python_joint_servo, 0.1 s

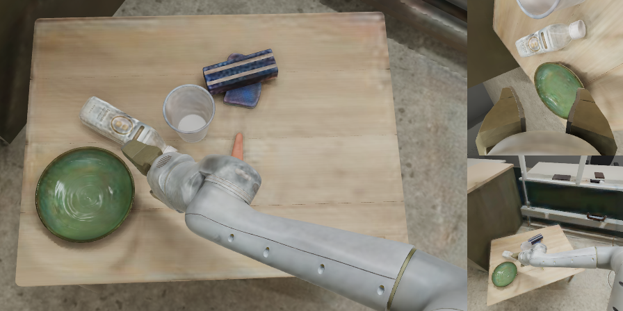R joints -18 47 79 104 -53 30 -70, 479 195 162, 22 66 -72, -46 -58 -67, 89. Camera 229 -39 1231, 28 7 -96, 24 -97 0
arm.servo_j([-0.315, 0.819, 1.371, 1.811, -0.921, 0.521, -1.230])
arm.gripper.move(0.089)

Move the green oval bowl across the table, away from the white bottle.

arm.servo_j([-0.297, 0.831, 1.365, 1.875, -1.018, 0.505, -1.197])
arm.gripper.move(0.076)
